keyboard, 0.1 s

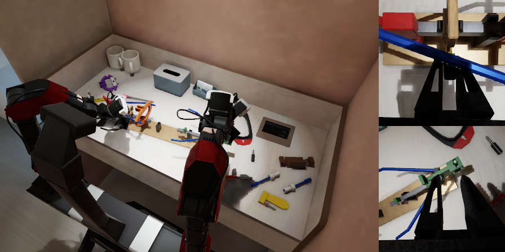R 130 653 583, 33 71 62, 66 29 -69, 19. L -265 805 751, 24 74 63, 93 1 -36, 12. Camera 854, 0 74 67, 100 0 0

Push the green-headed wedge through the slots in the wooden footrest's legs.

L> d1 w1 x12
